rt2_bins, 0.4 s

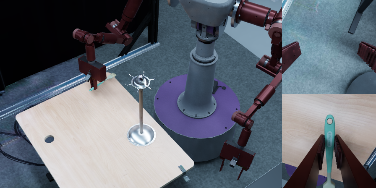R 496 -425 76, 13 9 -99, -15 -98 -11, 14. L 459 394 -183, 48 -1 -88, -2 -100 0, 92. Base. Camera 1685 570 1654, -59 -35 -73, -51 86 0

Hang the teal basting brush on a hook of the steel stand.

0 136 155 162 142 96 169 230 128 128 128 128 128 128 0 128 128 128
